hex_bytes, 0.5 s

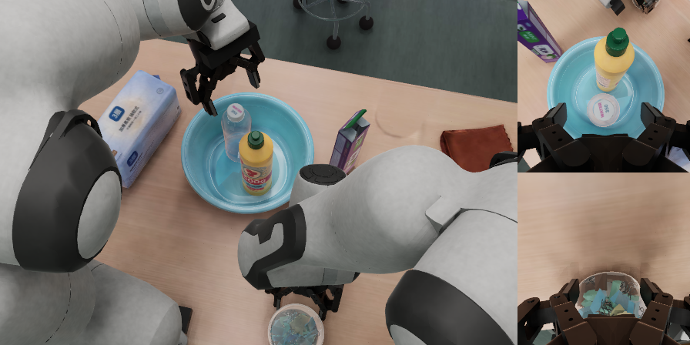R 77 1033 148, -6 88 -48, 96 -9 -28, 70. L -44 830 484, 25 91 -32, -79 0 -61, 85. Camera 1061, 0 92 38, 100 0 0

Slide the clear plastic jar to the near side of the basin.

7B27E38267B17DD7C42DD800800800800800800000
